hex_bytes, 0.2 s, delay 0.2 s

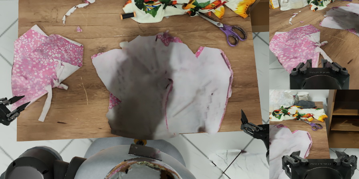R 402 1091 129, -7 60 80, 100 0 8, 102. L -382 1158 166, 53 67 52, 70 0 -72, 28. Camera 1225, 0 98 17, 100 0 0

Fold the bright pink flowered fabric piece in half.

80080080080080080000075E7F67BE7D07CC842BB9
